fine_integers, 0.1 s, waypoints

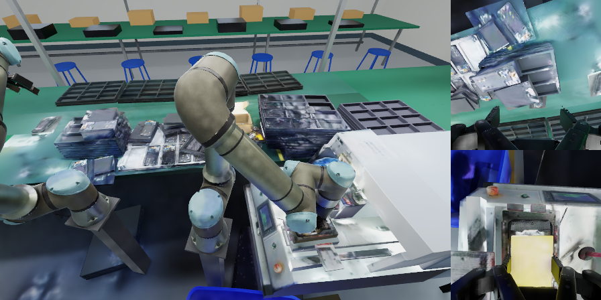R 98 -663 810, 0 0 -100, 95 31 0, 60. L 252 542 1182, 49 1 -87, -2 100 0, 88. Camera -339 -409 1566, 71 15 -69, 20 -98 -1
9758,-66330,80960,-18422,-25425,42,5990,25193,54209,118182,-235,26317,44,8758

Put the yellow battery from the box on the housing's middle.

9746,-66321,80217,-18256,-25566,78,4592,25108,54288,118170,-230,26316,49,8760
